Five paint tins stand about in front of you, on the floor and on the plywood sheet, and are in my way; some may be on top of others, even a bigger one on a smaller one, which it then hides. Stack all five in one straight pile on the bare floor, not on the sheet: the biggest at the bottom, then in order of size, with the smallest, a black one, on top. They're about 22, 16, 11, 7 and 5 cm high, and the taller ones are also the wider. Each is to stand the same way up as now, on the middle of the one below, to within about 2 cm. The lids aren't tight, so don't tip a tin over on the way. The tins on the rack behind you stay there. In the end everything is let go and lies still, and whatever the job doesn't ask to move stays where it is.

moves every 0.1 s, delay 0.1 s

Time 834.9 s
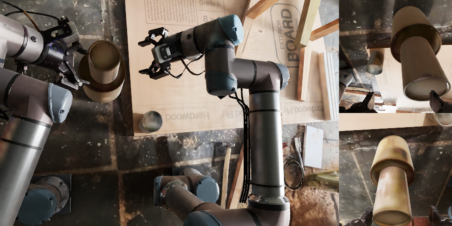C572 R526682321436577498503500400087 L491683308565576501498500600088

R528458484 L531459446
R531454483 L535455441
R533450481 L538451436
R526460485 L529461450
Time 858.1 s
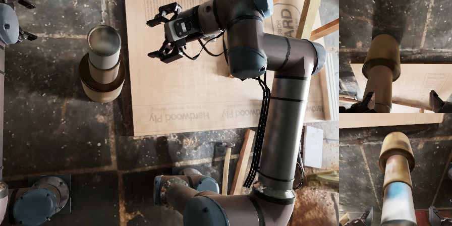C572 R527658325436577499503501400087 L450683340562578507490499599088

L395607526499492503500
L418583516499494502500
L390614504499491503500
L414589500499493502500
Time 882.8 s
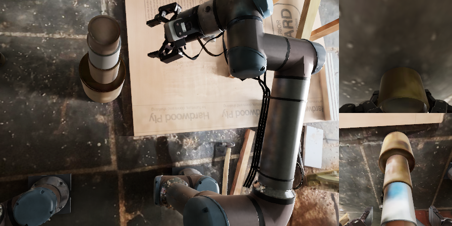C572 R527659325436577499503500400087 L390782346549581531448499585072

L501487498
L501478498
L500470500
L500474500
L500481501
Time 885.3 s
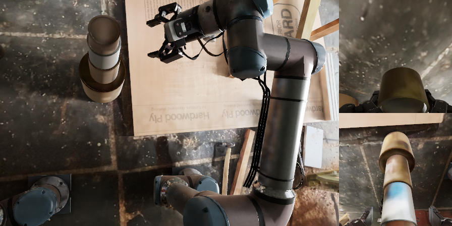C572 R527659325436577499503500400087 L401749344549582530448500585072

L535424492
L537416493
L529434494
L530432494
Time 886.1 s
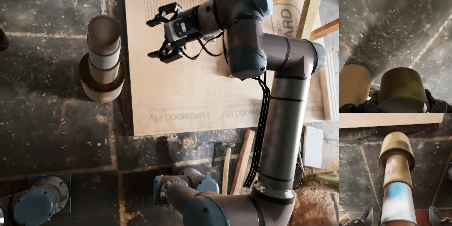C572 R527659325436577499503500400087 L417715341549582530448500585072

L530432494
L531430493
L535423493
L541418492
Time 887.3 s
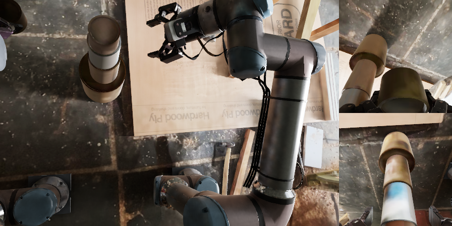C572 R527659325436577499503500400087 L444664335549582530448500585072

L558440488
L567439487
L553453489
L556453489
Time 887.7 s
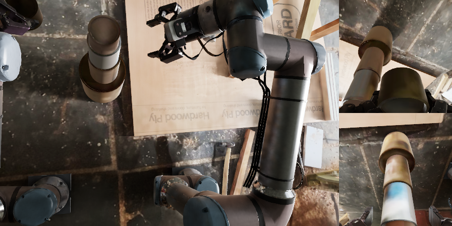C572 R527659325436577499503500400087 L458651332549582530448500585072

L560454488
L568451487
L573450486
L575450485
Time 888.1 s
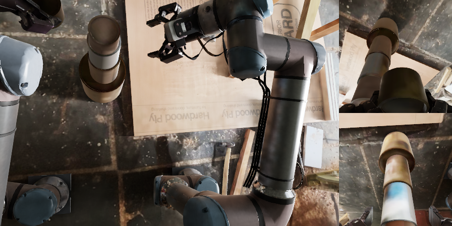C572 R527659325436577499503500400087 L472639330549582530448500585072

L564458487
L553466490
L535478494
L522487497
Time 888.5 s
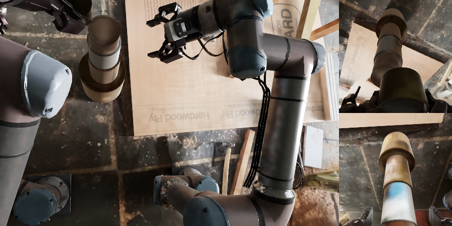C572 R527659325436577499503500400087 L488628326549582530448500585072

L512494499
L506498500
L503499501
hold
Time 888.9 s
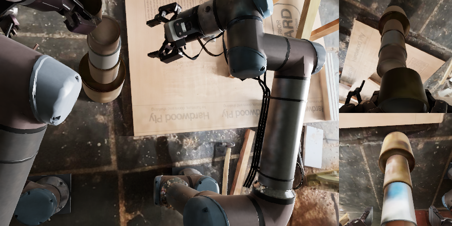C572 R527659325436577499503500400087 L492626325549582530448500585072

hold
hold
hold
hold
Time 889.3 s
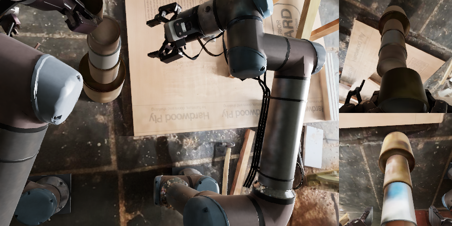C572 R527659325436577499503500400087 L492626326549582530448500585072

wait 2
L503505500
L508509500
L512513500
L515515500
L516516500
L516516500
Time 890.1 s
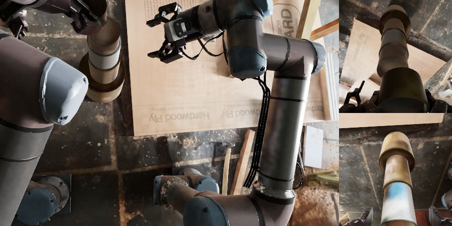C572 R527659325436577499503500400087 L494629326549582530448500585072

L513513500
L512512500
L511512500
L509509500
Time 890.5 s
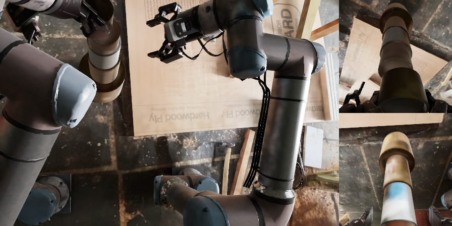C572 R527659325436577499503500400087 L498632326549582530448500585072

L508509500
L508509499
L507509499
L506509499
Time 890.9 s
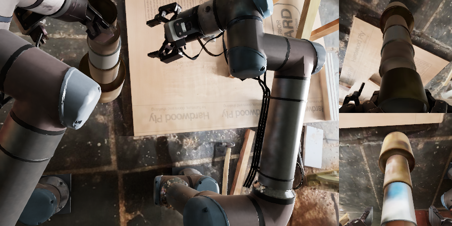C572 R527659325436577499503500400087 L500635326549582530448500585072

L505509499
L505508500
L504508500
L503507500
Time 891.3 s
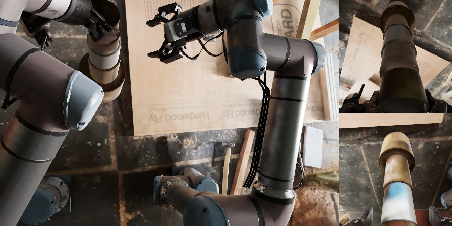C572 R527659325436577499503500400087 L501637326549582530448500585072

L502507499
L502506499
L501506499
L501505499
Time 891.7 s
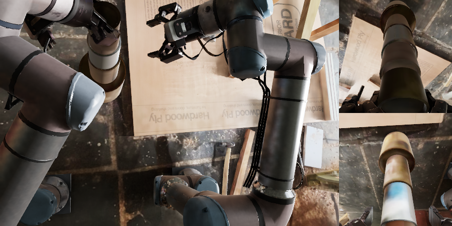C572 R527659325436577499503500400087 L502639326549582530448500585072

L501505499
L501504499
L500503499
L500503499
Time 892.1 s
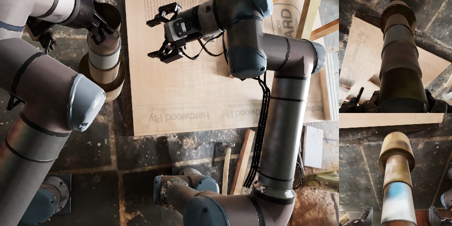C572 R527659325436577499503500400087 L502640326549582530448500585072

L500503499
L500503499
L500504499
L500504499
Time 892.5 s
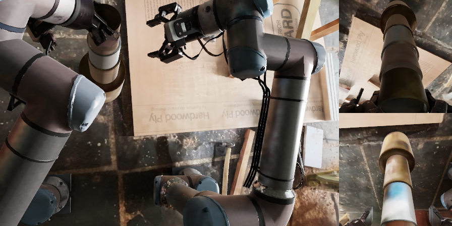C572 R527659325436577499503501400087 L502641326549582530448500585072

L500504499
L500503499
L500503499
L500502499
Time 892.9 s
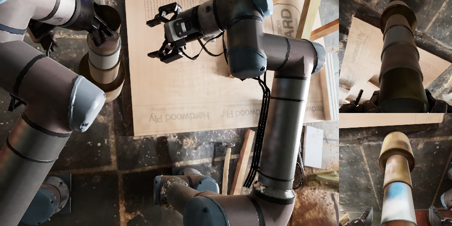C572 R527659325436577499503500400087 L502642326549582530448500585072

hold
hold
hold
hold
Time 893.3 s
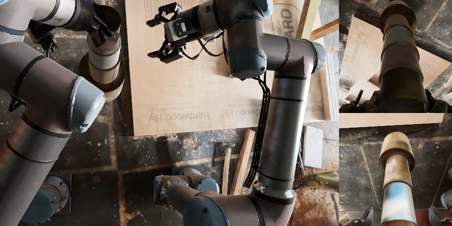C572 R527659325436577499503500400087 L502643326549582530448500585072

L500501500500500500516
L500501500500500500516
L500502500500500500516
L500502500500500500516
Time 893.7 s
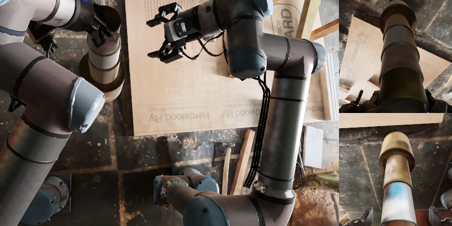C572 R527659325436577499503500400087 L502643326549582530448500585072

L496495498500500500516
L493487495
L482470489
L472454482
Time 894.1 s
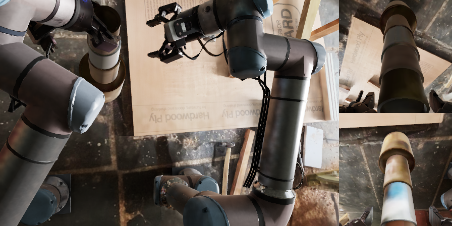C572 R527659325436577499503500400087 L502642326549582530448500585088

L460443475
L451437469
L452444469
L455452471
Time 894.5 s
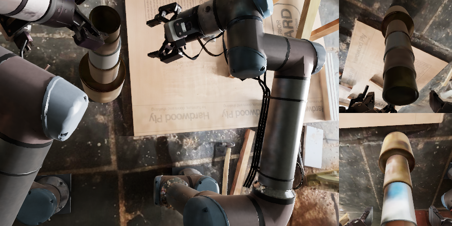C572 R527659325436577499503500400087 L493630321549582530448500585088

L467467478
L478479485
L488488491
L494494495
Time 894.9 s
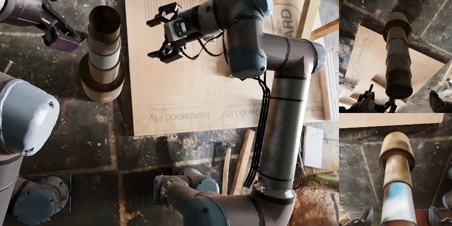C572 R527659325436577499503500400087 L485621315549582530448500585088

L497496498
L498498499
hold
hold
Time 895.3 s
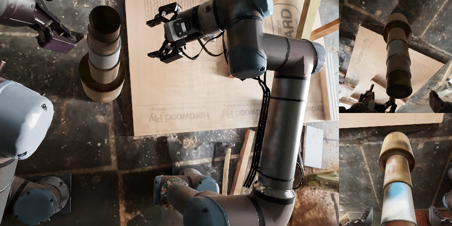C572 R527659325436577499503500400087 L483620314549582530448500585088

hold
hold
hold
hold
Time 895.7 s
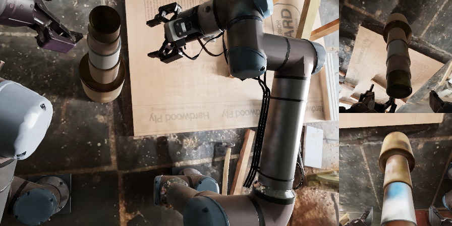C572 R527659325436577499503500400087 L483620314549582530448500585088

hold
hold
hold
hold
